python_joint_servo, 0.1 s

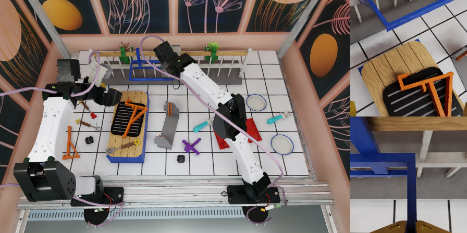R joints 37 137 136 -55 24 30, 503 1 161, 65 0 -76, 0 -100 0, 6. L joints 2 77 73 -50 30 23, 341 237 241, 54 -48 -69, -55 -82 14, 74. Camera -164 1 945, 48 0 -88, -1 -100 0
right.servo_j([0.653, 2.383, 2.373, -0.959, 0.412, 0.530])
right.gripper.move(0.006)
left.servo_j([0.042, 1.337, 1.278, -0.866, 0.527, 0.394])
left.gripper.move(0.074)

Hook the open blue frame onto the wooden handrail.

right.servo_j([0.654, 2.370, 2.302, -0.893, 0.412, 0.532])
right.gripper.move(0.000)
